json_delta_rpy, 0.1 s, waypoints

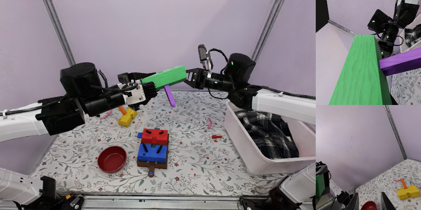R 313 -60 385, 24 97 8, 87 -18 -45, 32. L 206 28 419, 53 -85 5, -38 -28 -88, 44. Camera -172 9 649, 77 2 -64, 2 -100 -1

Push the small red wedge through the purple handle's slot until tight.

{"right": {"position": {"x": 36.6, "y": -0.9, "z": -42.1}, "rotation": {"roll": -10.5, "pitch": -2.4, "yaw": -8.2}, "grip": 0.33}, "left": {"position": {"x": 0.2, "y": 0.1, "z": 0.0}, "rotation": {"roll": -0.1, "pitch": 0.3, "yaw": 0.3}, "grip": 0.00}}
